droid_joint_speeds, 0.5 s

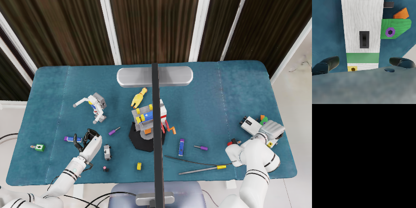R joints 49 -90 -4 -61 19 73 -45, 407 -580 64, 18 -19 -97, 66 -70 26, 87, tips -14 78 139, -24 150 149, -24 69 86, -40 74 74, -55 78 62. L joints -27 -56 -3 -124 -99 -64 -51, 391 288 257, 81 54 -24, 48 -84 -25, 49, tips -11 88 129, 3 131 152, 10 72 83, 28 75 80, 45 79 71. Camera -43 0 1238, 49 -2 -87, -6 -100 -1

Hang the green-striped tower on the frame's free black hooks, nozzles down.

[-0.04, -0.20, -0.01, 0.36, -0.01, -0.16, -0.03, 0.13, 0.000, 0.000, 0.000, 0.000, 0.000, 0.000, 0.000, 0.000, 0.000, 0.000, 0.000, 0.000, 0.000, 0.000, 0.000, 0.00, 0.00, 0.00, 0.00, 0.00, 0.00, 0.00, 0.49, 0.000, 0.000, 0.000, 0.000, 0.000, 0.000, 0.000, 0.000, 0.000, 0.000, 0.000, 0.000, 0.000, 0.000, 0.000]
